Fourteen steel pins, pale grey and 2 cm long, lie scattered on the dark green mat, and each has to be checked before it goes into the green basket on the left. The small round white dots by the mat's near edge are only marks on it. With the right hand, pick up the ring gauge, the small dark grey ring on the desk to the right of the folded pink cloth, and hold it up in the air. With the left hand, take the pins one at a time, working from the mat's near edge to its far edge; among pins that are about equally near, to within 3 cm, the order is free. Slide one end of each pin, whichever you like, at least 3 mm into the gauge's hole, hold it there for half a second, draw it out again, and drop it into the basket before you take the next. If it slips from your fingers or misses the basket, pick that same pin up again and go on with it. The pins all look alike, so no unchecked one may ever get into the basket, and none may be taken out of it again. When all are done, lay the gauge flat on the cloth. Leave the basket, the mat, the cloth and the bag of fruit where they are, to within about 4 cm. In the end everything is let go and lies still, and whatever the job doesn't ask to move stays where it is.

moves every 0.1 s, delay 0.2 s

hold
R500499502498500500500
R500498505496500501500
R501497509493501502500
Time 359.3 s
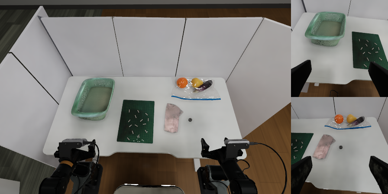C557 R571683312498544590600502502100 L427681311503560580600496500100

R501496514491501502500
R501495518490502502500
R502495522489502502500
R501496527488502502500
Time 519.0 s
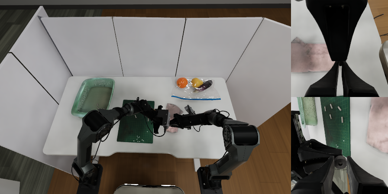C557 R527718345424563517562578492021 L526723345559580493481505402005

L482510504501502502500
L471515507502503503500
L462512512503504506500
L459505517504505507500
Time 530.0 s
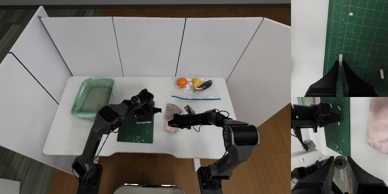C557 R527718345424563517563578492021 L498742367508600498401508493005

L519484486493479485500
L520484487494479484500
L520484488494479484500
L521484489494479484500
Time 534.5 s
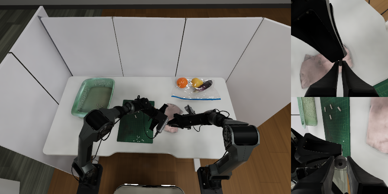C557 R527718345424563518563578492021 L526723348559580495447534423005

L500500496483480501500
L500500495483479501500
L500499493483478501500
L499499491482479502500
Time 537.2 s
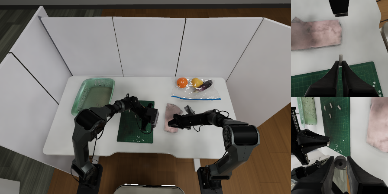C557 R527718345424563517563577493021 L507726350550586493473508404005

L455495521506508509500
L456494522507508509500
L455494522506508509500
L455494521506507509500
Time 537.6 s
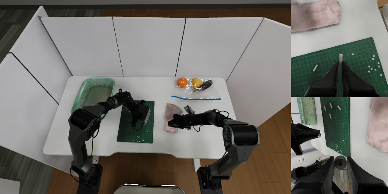C557 R527718345424563517563578493021 L493725355541591493465509407005

L454494521506507509500
L454494521507507509500
L454494522507508510500
L454494522506508510500
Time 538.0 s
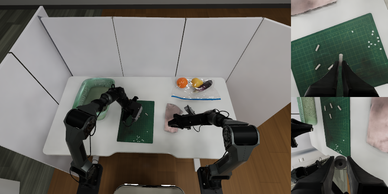C557 R527718345424563517563578492021 L479723361533594495458510410005

L454494521506507510500
L453494521506507509500
L453494521506507509500
L452494521506508510500
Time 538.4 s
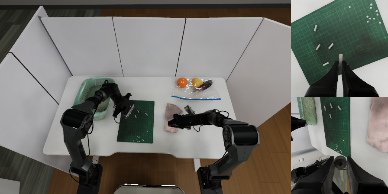C557 R527718345424563517563578492021 L465721367523597498450510414005

L452495520506508510500
L452496520506507510500
L452497520505507510500
L452498520505507510500
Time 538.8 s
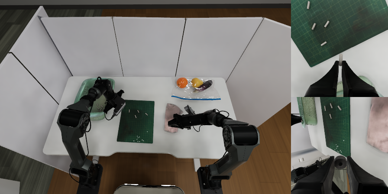C557 R527718345424563517563578493021 L451720372514599502443510418005

L451499520505507510500
L451501519505507510500
L451503519504507510500
L451503520503506508500
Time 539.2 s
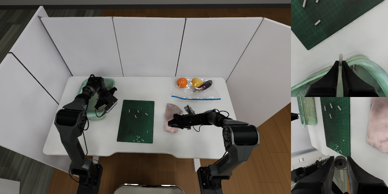C557 R527718345424563517563578493021 L438718378506600508437510423005

L451503521503504506500
L457503519502503504500
L463503515501502503500
L476503510
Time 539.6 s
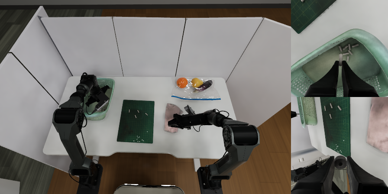C557 R527718345424563517563578493021 L424719384500599511433508427005

L485503505
L500497501500501502516
L510490499501501501516
L525481496503501501510
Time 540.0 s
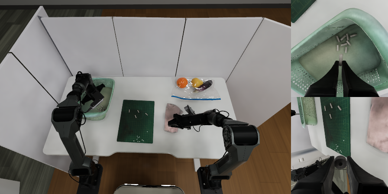C557 R527718345424563517563578493021 L418719386499599512432508427007

L535474494504500501500
L525481495
L510491497
L497499499
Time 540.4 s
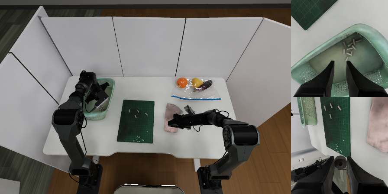C557 R527718345424563517563578493021 L428712385500599515431511428020

L494500500
L494501500
L495500500
L497500500
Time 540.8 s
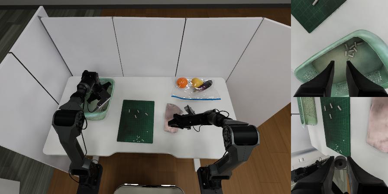C557 R527718345424563517563578493021 L429711385500599516431511428020

L498500500
L498500501
hold
L510507502499503500500
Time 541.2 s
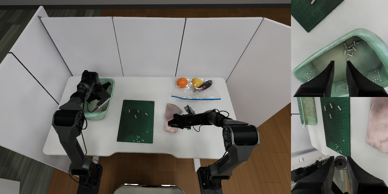C557 R527718345424563517563578493021 L429711384499599515431510428020

L538526504497510500500
L575550502495520501500
L607572494493528501500
L618580481493530501500
L605575471494528501500
L574553474497520500500
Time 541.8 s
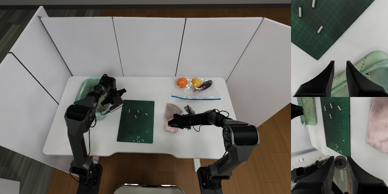C557 R527718345424563517563578493021 L452728382499600507417504445020

L540528487500510499500
L517510497501503499500
L506503501
L504503502
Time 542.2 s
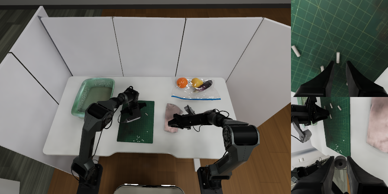C557 R527718345424563517563578493021 L475744374499600503407500464020

L503503502
L503503502
L503502501
L503501501
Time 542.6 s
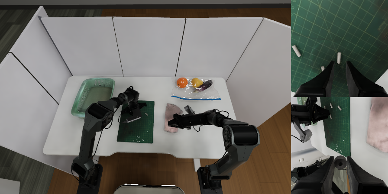C557 R527718345424563517563578493021 L475744374499600503407500464020

L503500501
L502500500
hold
hold
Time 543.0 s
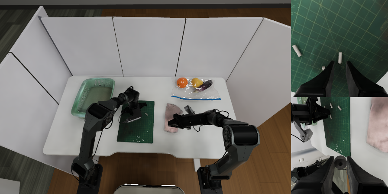C557 R527718345424563517563578493021 L475745375499600504407501464020

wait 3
L500503500
L500506500
L499509500500501500500
L499508500
L498505499
L498503498
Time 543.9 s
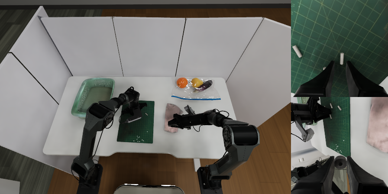C557 R527718345424563517563578493021 L476746375500600504407502464020

L497502497
L497502497
L497502497
L498502498
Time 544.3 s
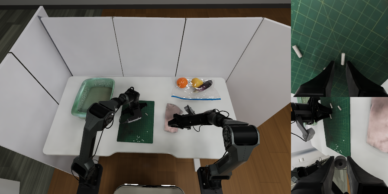C557 R527718345424563517563578493021 L476746375500600505407502464020

L498501499
L498501499
L499501499
hold
hold
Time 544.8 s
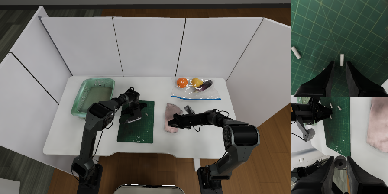C557 R527718345424563517563578493021 L476747375500600504407501464020

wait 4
L499501499499500500494
L499501499499500500494
L498501499499500500490
L498501499499500500491
L498501499499500501494
L499500499500500501495
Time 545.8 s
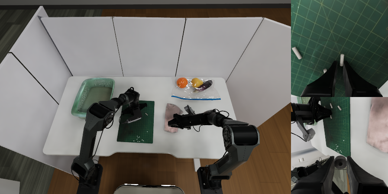C557 R527718345424563517563578493021 L476747375501600504406502465008

hold
hold
L501487498498498498504
L503474496497496495500
L515470490496493490500
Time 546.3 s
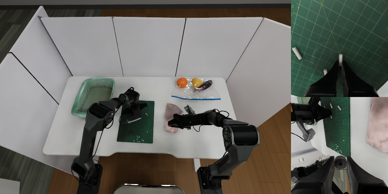C557 R527718345424563517563578493021 L476747375501600504406502465005

L529468489498490485500
L539474485498489483500
L543480482497488482500
L546482481497488482500
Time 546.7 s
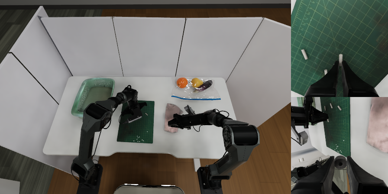C557 R527718345424563517563578493021 L478741370508600497410506457005

L547482483498488481500
L547481484499487481500
L547481484499487481500
L547481484499487481500
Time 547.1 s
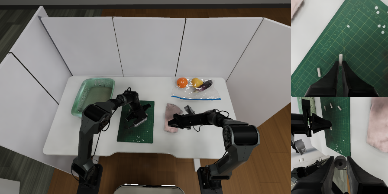C557 R527718345424563517563578493021 L490739361525596491418515445005

L547480484499487481500
L547478486499487481500
L544478488499488483500
L534480494501491487500
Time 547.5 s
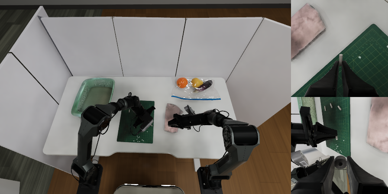C557 R527718345424563517563578493021 L504736351544589489432525431005

L530479499501492488500
L527478501502493489500
L525478502502493490500
L521480503502495492500
